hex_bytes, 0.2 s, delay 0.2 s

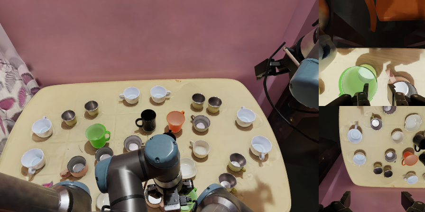R 315 443 473, -4 88 48, -100 0 -7, 88. L 41 763 253, 11 99 0, -99 11 -9, 36. Camera 880, 0 77 64, 100 0 0

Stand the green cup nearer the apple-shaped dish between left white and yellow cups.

8008008008008008000007FE800864800800800958
